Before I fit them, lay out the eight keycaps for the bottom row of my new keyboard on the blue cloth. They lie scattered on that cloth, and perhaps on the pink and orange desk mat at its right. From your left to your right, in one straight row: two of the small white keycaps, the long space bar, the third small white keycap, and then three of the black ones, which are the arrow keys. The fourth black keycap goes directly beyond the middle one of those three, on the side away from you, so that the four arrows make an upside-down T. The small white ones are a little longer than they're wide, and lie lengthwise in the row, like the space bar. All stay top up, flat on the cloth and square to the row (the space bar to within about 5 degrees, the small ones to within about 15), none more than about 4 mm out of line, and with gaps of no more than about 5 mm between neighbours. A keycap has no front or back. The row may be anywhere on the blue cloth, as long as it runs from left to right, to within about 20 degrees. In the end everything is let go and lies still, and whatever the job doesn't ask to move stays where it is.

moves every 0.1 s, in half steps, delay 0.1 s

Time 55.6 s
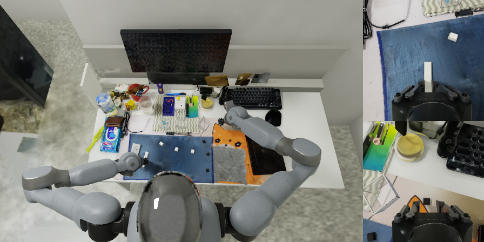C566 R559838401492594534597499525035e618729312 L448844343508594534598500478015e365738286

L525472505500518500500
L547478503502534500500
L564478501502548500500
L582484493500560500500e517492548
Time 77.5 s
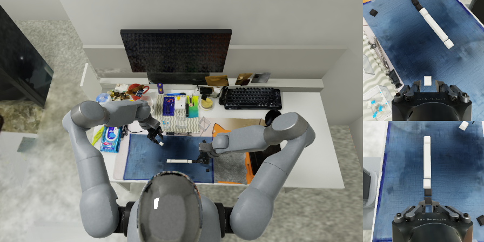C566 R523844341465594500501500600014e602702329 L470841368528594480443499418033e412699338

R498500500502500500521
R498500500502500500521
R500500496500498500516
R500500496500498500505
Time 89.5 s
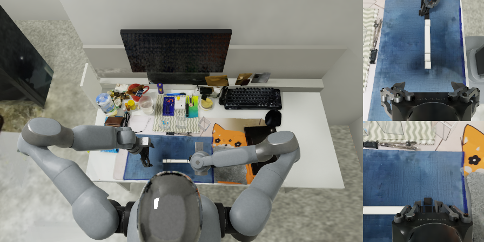C566 R521844347500594535600500500031e604733324 L464830341534594500500499400101e382692317

hold
hold
hold
R498492500
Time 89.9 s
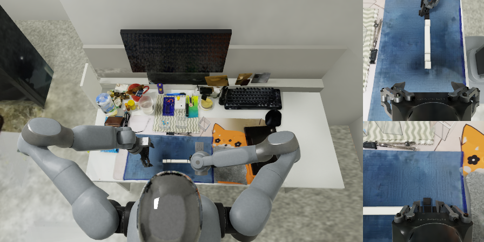C566 R522844347500594535600500499034e605733324 L464830341534594500500499400101e382692317

R498482500
R510476501
R524476499
R548468499500500500540
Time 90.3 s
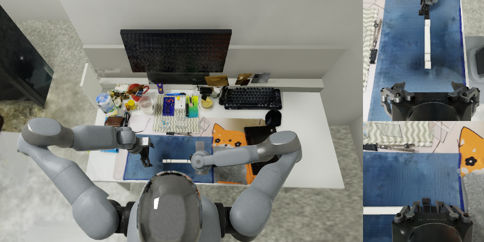C566 R523841347501594535600500499034e607731323 L464830341534594500500499400101e382692317

R562460497500498500540
R572454498500498500540
R572454496500500500540
R556462498500500502528e556476436
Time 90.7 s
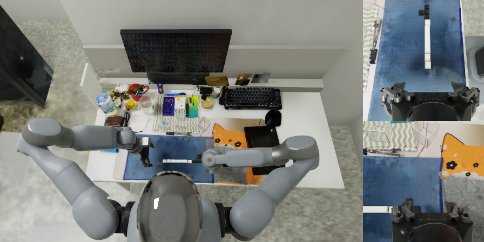C566 R536833347501594535600499500079e617724315 L464830341534594500500499400101e382692317

R538472500500500502517e543488447
R516486500500500502505
R502494500
hold
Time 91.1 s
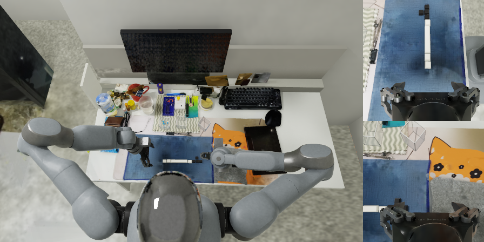C566 R543829347500594534600500500102e625720306 L464830341534594500500499400101e382692317

hold
hold
hold
hold
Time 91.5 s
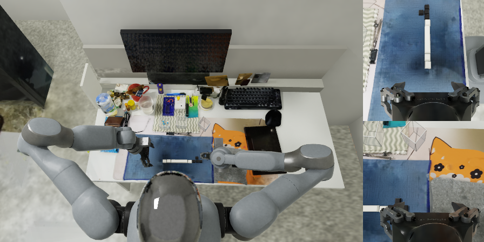C566 R542829347500594535600500500102e625720306 L464830341534594500500499400101e382692317

hold
hold
hold
hold
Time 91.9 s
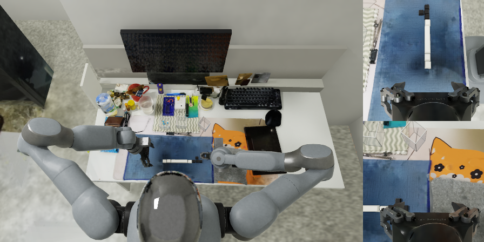C566 R542829347500594535600500500102e625720306 L464830341534594500500499400101e382692317

hold
hold
hold
hold
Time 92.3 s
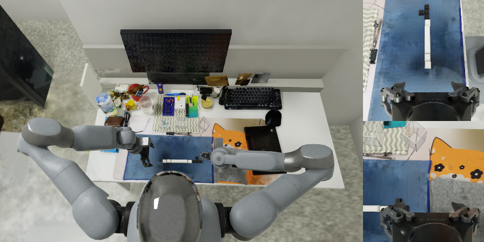C566 R542829347500594535600500500102e625720306 L464830341534594500500499400101e382692317

done
